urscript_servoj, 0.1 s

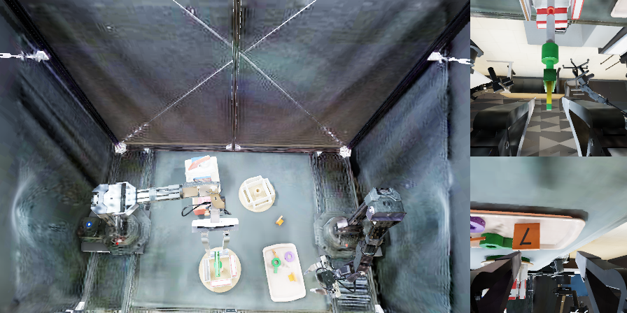R joints 90 -10 71 -81 49 142, -195 -317 66, -21 73 -65, -96 -27 1, 56. L joints 10 10 -9 -56 93 -88, -120 54 323, -82 -5 -56, 7 -100 -1, 33. Camera -224 9 1256, 44 -1 -90, 1 -100 2
servoj([1.5709, -0.1739, 1.2363, -1.4076, 0.8508, 2.4863]) # right
rq_move(20) # right
servoj([0.1676, 0.1779, -0.1556, -0.9746, 1.6207, -1.5328]) # left
rq_move(118) # left

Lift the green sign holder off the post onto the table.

rq_move(21) # right
servoj([0.1490, 0.1713, -0.1149, -0.9605, 1.5696, -1.4934]) # left
rq_move(115) # left
